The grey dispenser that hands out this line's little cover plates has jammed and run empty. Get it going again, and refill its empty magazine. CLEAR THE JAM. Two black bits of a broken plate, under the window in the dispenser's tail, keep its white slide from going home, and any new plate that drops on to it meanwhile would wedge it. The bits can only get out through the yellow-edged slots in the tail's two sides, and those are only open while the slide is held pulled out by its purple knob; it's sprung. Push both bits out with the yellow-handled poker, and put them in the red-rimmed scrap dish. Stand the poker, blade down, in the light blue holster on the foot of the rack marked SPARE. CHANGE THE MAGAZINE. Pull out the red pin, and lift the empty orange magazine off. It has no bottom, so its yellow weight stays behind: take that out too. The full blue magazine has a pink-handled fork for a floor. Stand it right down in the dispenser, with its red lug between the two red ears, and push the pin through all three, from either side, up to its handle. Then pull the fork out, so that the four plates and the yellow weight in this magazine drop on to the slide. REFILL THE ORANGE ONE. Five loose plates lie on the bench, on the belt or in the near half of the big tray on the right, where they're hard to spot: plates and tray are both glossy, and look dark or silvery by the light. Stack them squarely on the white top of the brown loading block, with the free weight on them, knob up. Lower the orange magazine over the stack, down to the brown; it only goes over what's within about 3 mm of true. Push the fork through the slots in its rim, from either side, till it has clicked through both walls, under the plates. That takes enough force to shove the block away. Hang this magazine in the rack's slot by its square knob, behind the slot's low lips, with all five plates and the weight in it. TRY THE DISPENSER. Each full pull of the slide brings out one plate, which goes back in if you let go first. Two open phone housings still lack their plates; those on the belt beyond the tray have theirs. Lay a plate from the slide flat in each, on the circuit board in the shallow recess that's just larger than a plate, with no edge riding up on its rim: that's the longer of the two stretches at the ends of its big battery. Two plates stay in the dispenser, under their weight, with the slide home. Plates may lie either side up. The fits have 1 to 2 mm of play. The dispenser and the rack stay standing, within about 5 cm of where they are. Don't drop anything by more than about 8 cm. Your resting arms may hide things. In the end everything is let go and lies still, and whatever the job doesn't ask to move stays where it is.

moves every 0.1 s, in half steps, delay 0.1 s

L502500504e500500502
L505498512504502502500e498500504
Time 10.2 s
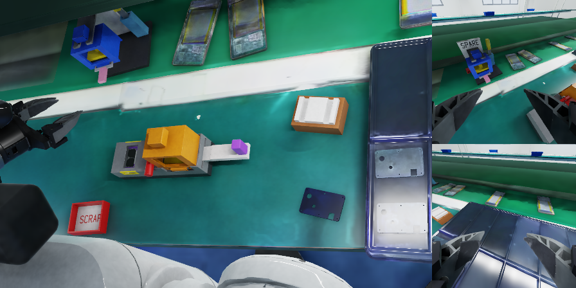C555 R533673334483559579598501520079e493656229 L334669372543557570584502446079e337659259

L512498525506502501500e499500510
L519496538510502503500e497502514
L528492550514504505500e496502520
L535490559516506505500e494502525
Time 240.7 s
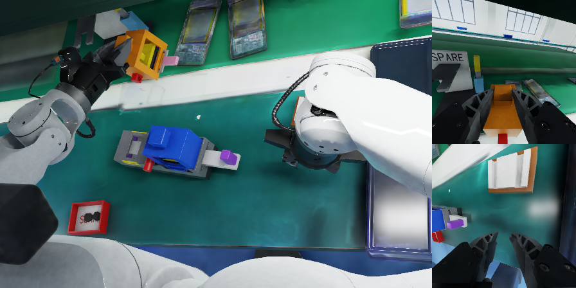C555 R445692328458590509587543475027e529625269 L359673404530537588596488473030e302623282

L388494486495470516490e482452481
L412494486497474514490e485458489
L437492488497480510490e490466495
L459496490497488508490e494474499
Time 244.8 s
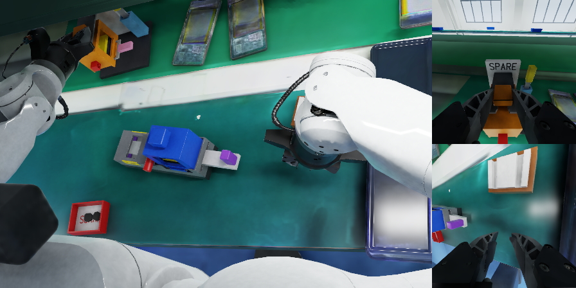C555 R445692328458590509587543475027e529625269 L333672420501543590600500499030e305626288

hold
L500502500500500500516
L500502500500500500516
L500502500500500500514
hold
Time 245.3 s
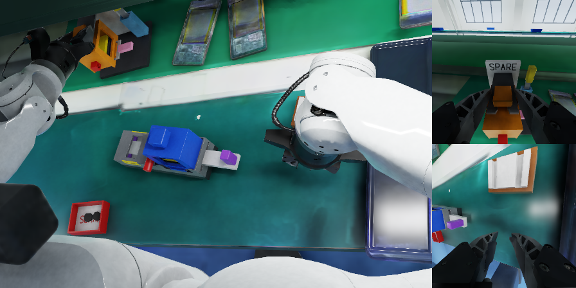C555 R445692328458590509587543475027e529625269 L333672420501543590600500499044e305627288

hold
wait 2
L500490496
L499478494
L499468494
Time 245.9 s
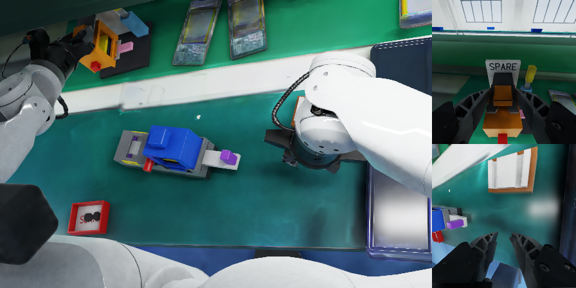C555 R445692328458590509587543475027e529625269 L333671420501543590600500499045e305626288

L502476496
L502476496500500500534
L499474494498500500534
L500472496500500502521
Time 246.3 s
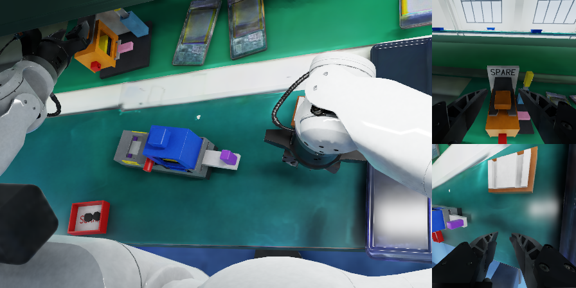C555 R445692328458590509587543475027e529625269 L333666419501543590600500499066e303623287

L500484498
hold
hold
hold
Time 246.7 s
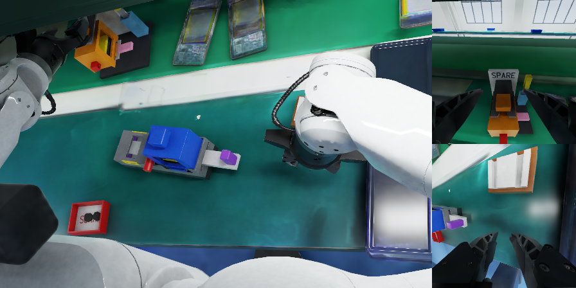C555 R445692328458590509587543475027e529625269 L333663418500543590600500499078e302621287

hold
L516500499500506500500e500498502
L558498495498520502500e499494506
L613498482497538506500e499490512
L661500464497556510500e500488518
L691508435495568514500e500484520
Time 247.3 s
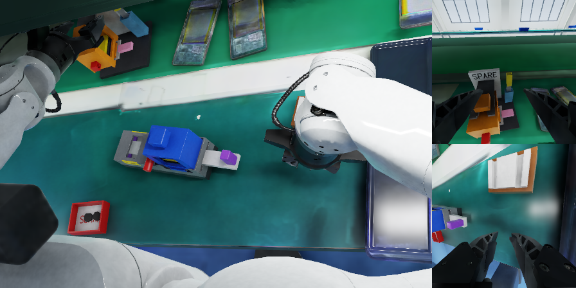C555 R445692328458590509587543475027e529625269 L349663416517545588598503480078e302619289

L700520400491576517500e500480522
L695528366488580519500e498476522
L670538338484580522500e498474520
L639542319482578522500e497474516
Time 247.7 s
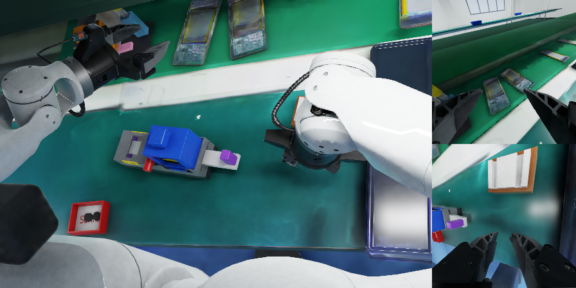C555 R445692328458590509587543475027e529625269 L388668393553555564572511431078e302615292

L600544313480572522500e497474512
L564542318478564522500e497474508
L536536334480554520500e497476506
L516528362483544518500e496480502
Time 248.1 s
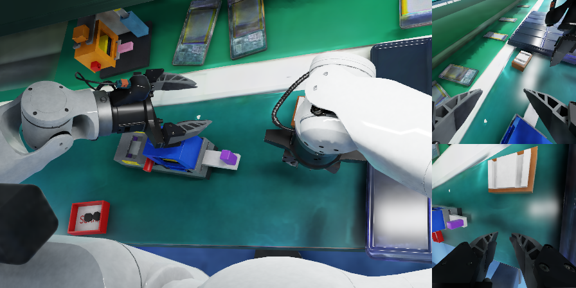C555 R445692328458590509587543475027e529625269 L407678352566573520524505403078e301610295

L503520395487532513500e498486500
L499508440493518509500e498492500
L498502478498506504500e500496500
L500500496
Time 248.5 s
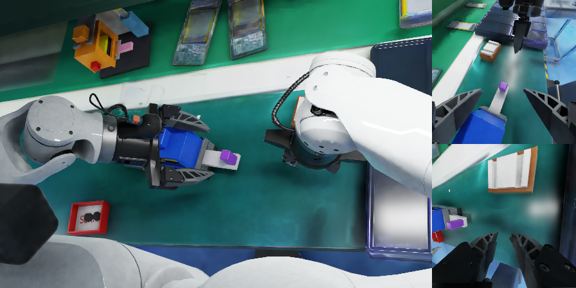C555 R445692328458590509587543475027e529625269 L408681337563578505509500400078e301608295

hold
hold
hold
R500500504502500500500e500500500
R499500512508498499500e502496500
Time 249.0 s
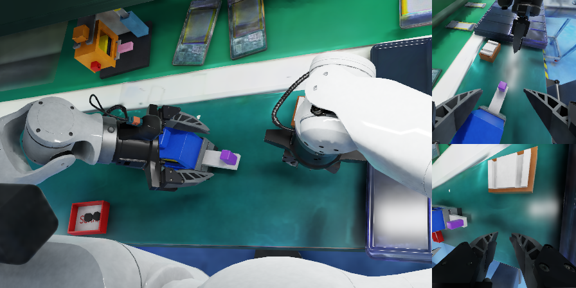C555 R445692328458590510587543475027e529625269 L408681337562578506509500400078e301608295

R498502522516496499500e502494502
R497500530522496500500e504490502
R493498537526492502500e506488499
R491496539530488501500e506486501
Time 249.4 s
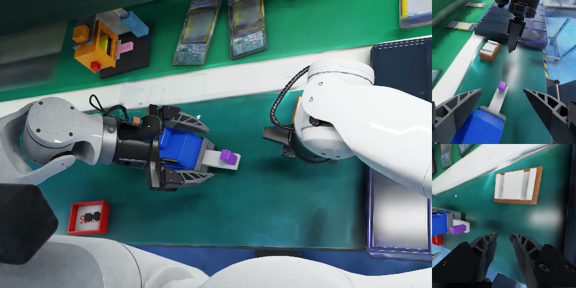C555 R445692335457588522587546486027e530623269 L408681337562578506509500400078e301608295

R487492537534484501500e506484501
R483488532536480503500e508482499
R476486522536474503500e508482497
R475484510536470503500e508482497
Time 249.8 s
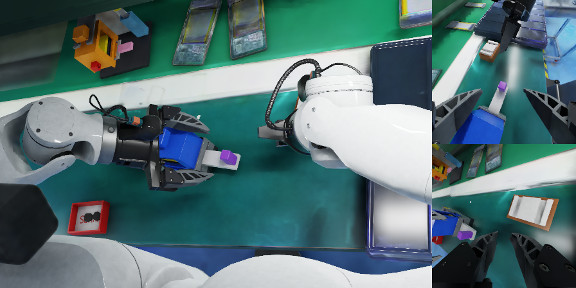C555 R441690342452580537587549508027e531620269 L408681337563578506509500400078e301608295

R472484498534466503500e508482497
R471486487530464501500e508482497
R472488476526464502500e506484497
R473492470522466500500e506486497
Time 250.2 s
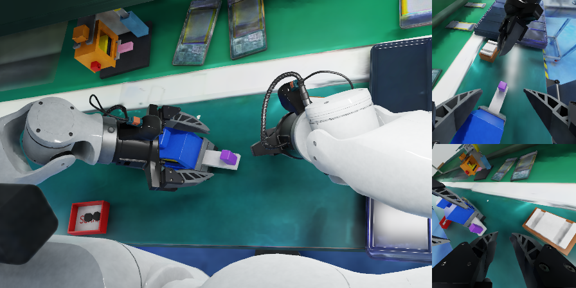C555 R435687341440569541580544541027e533617269 L408681337563578506509500400078e301608295

R479496466516470499500e504488498
R481496468512474501500e504490498
R490500475510480501500e504492498
R495502484506488499500e502496498
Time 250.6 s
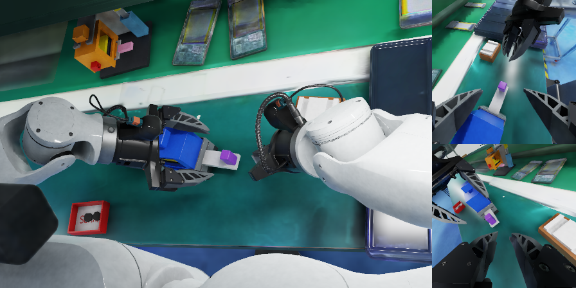C555 R431686335432564536569538562027e534615268 L408681337563578506509500400078e301608295

R499502494e500498500
hold
hold
hold
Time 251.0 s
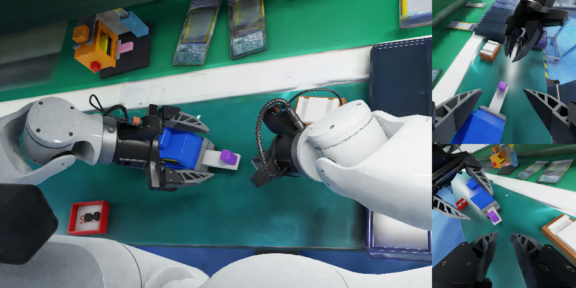C555 R431686334431563535567537565027e534615268 L408681337563578506509500400078e301608295

hold
R496498504502498500500e498502502
R485496515512492503500e495510508
R472494529525486506500e489520517
R460496530533478507500e486528521
R450496524539472507500e480534526
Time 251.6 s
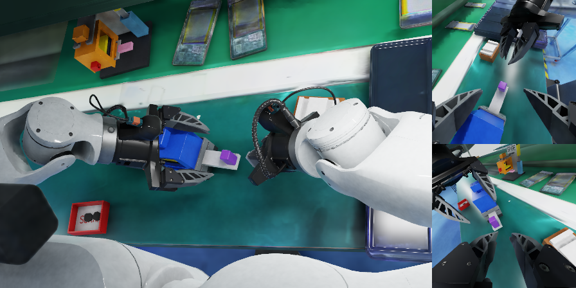C555 R427685337426557537560529575027e532617270 L408681337563578506509500400078e301608295

R447498515539468507500e478536526
R448502503537466507500e478536524
R453508496530468503500e478532520
R463510489522474502500e481528516
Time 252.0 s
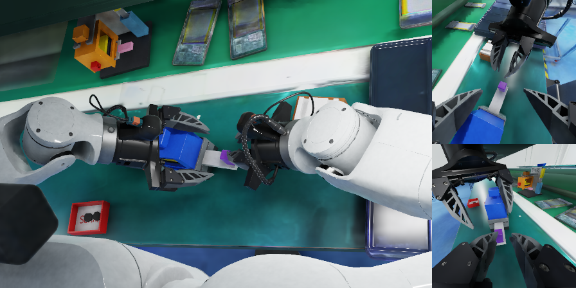C555 R416684339416544532539508592027e529623275 L408681337563578506509500400078e301608295

R477506492514484503500e489518509
R492504497506494501500e494508503
hold
hold
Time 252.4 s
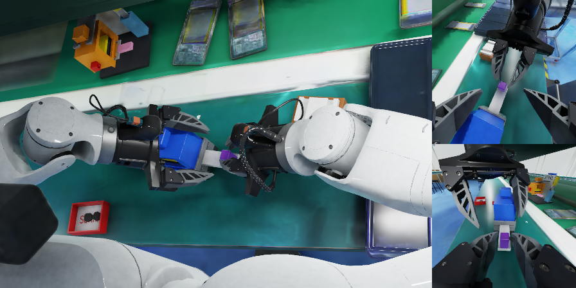C555 R413685338413541527529500596027e526627277 L408681337563578506509500400078e301608295

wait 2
R490506505 L502502500
R480512506
R474516506 L502504500
R474518506 L502504500
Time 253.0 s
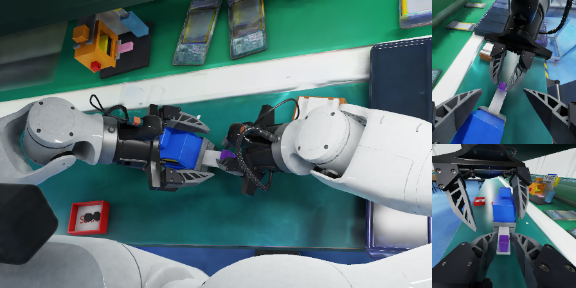C555 R410686339412540527529499596027e525628278 L408681337563578506509500400078e301608295

R476520504
R478520504
R478522504
R478522506500500498500
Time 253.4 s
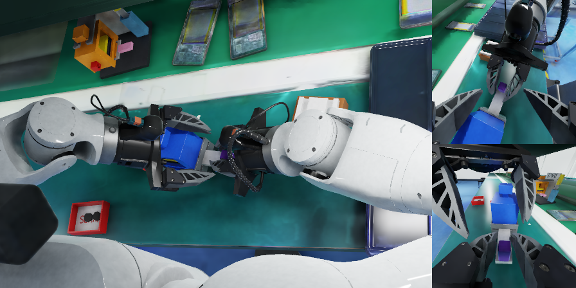C555 R405690340412540527529499596027e521632281 L408681337563578506508500400078e301608295

R484520503
R490516501
R498510498
R500504498
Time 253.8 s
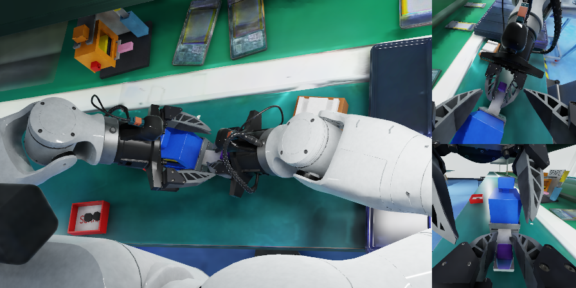C555 R403693341413541527529499596027e519634283 L408681337563578506509500400078e301608295

R500502500500500500473
R500502500500500500473
R500502498500500500482
R500502498500500498482
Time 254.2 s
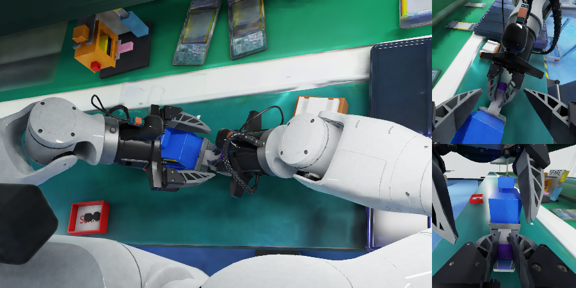C555 R402693341413541527529499596018e519634283 L408681337563578506509500400078e301609295

R500502500500500498482
L502512500500500504500
L506522499499500506500
L508516497
L506514499500500504500
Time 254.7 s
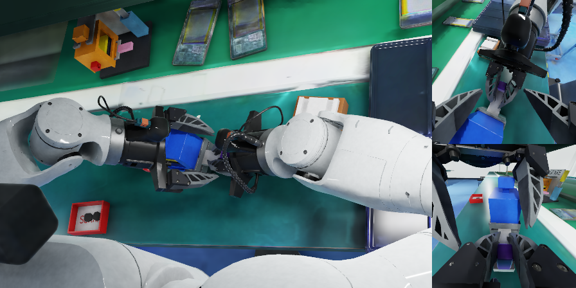C555 R402693341413541527529499596018e519634283 L409684337561579505509500400078e302611297

L506520499501500506500
L508516497
L506514497498500504500
L506516499499500506500
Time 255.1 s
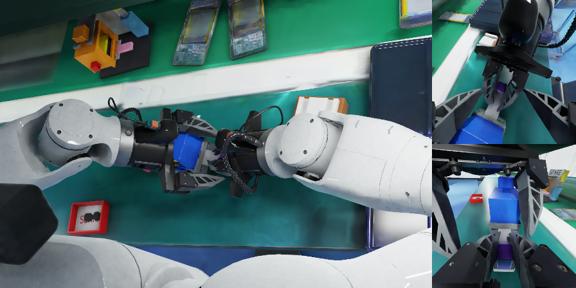C555 R402693341413541527529499596018e519634283 L410688337557582505509500400078e304614299

L510514499499500506500
L506508501
L506508499500500504500
L504510502
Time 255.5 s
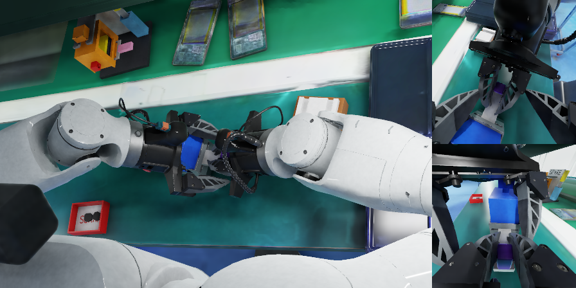C555 R402693341413541527529499596018e519634283 L411691336554584505509500400078e306617301

L506510499500500504500
L504508502501500506500
L502504500
L502504502
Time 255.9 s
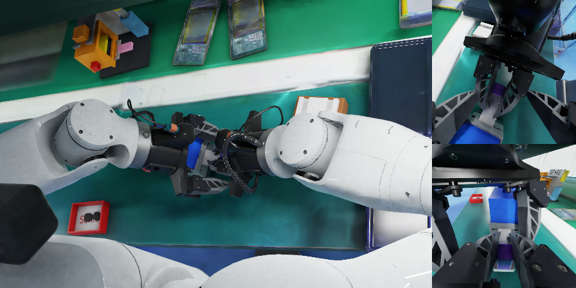C555 R402693341413541527529499596018e519634283 L412692336551586504509500400078e307619302

L500506502500500502500
L500508502
L500506502500500504500
L496508502e501490510
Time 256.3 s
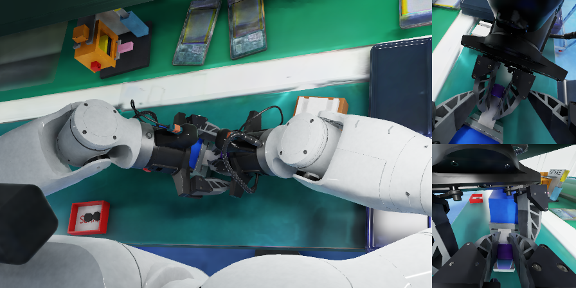C555 R402693341413541527529499596018e519634283 L412694336550586504509500400078e308620303

L494508503e499486506
L490508505
L488510505
L486512505
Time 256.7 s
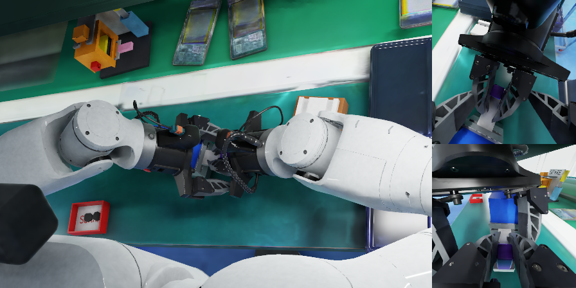C555 R402693341413541527529499596018e519634283 L413694336551586504508500400078e308619304

L484512505
L482514504
L480518504
L480518504
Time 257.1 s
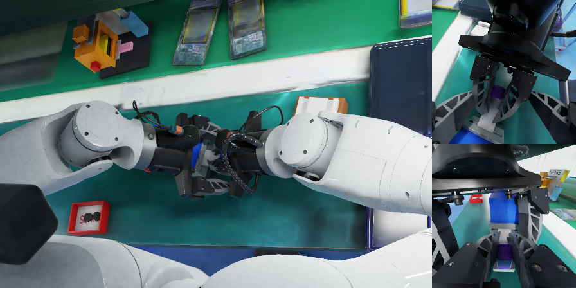C555 R402693341413541527529499596018e519634283 L413694336552586504507501400078e308619304

L480516504498496504500
L480516504498496504500
L480516504497496506500
L480516504497496506500
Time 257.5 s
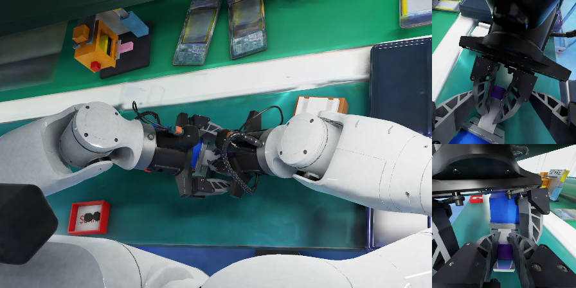C555 R402693341413541527529499596018e519634283 L413694336552585505507501400078e308619304

L480516504499496506500
L478516504499496506500
L478516504499496506500
L478516504499496506500
L478516504499496506500
L478516504499496506500
L480516504499496506500
L480516504499496506500
R506506499498500498490 L478516504499496506500
R510510501498500496490 L478516504499496506500
R518510498 L478516504499496506500
R524508498 L478516504499496506500
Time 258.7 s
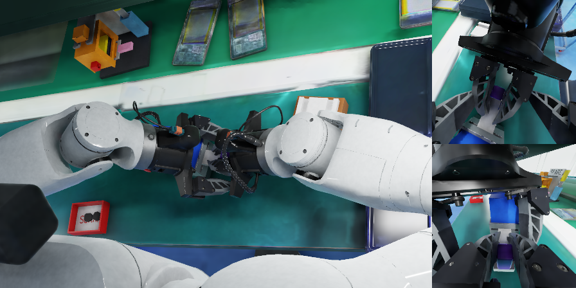C555 R403693341413541527529499596018e519634283 L413694336552585505507501400077e308619304

R528508496 L480516504499496506500
R530508495 L480516504499496506500
R530508495 L478516504499496506500
R530510495 L478516504497496506500
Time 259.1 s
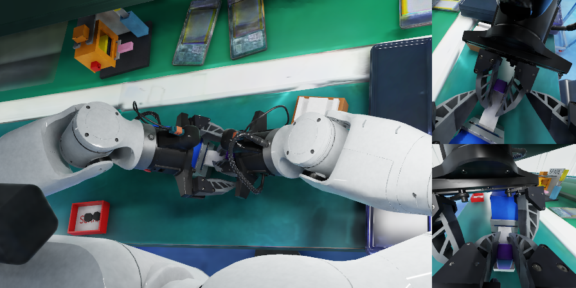C555 R405693340413541526529499596018e520632282 L413694336552585505507501400077e308619304

R530510497 L478516504497496506500
R530510497 L478516504499496506500
R532510497 L478516506499496506500
R532510495 L478514506499496506500
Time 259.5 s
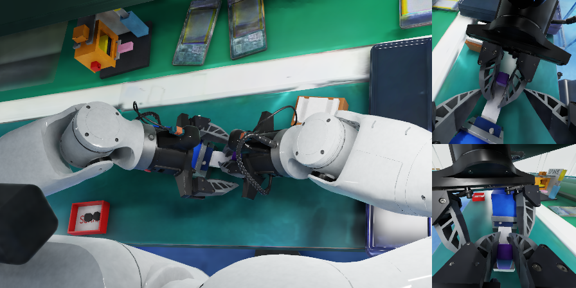C555 R408693339413541526528499596018e522631280 L413694336552585504507501400077e308619304

R532510497 L478514506499496506500
R532510497 L478514506499496506500
R532510497 L478514506499496506500
R534510497 L478514506499496506500
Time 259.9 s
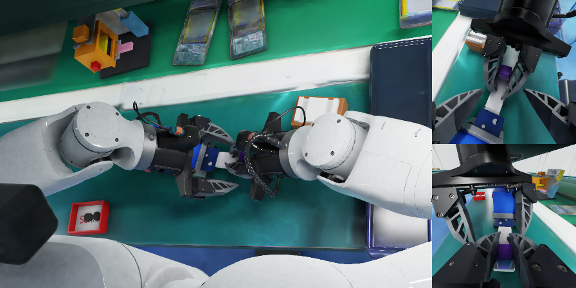C555 R412693338413541526528499596018e524630278 L413694336552585504507501400077e308619304

R534510497 L478514506499496506500
R534510497 L478514506499496506500
R534510497 L478514506499496506500
R534510497 L478514506499496506500
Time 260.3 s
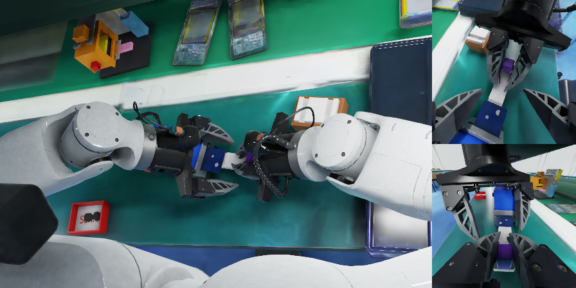C555 R415693337413541526528499596018e526628276 L413694336552585504507501400077e308619304

R528510500 L478514506499496506500
R526510500 L478514506499496506500
R528510500 L478514506499496506500
R528510500 L478514506499496506500
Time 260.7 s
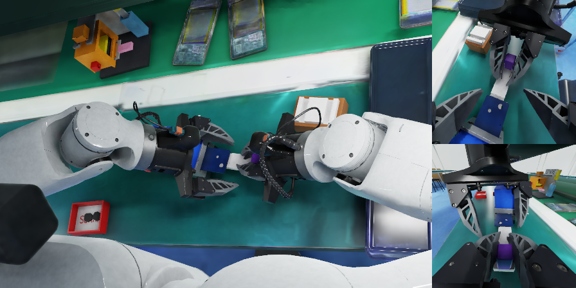C555 R418693336413541526528499596018e527627275 L413694336552585504507501400077e308619304

R528510500 L478514506499496506500
R528510500 L478514506499496506500
R528510500 L478514506499496506500
R524510500 L478514506499496506500
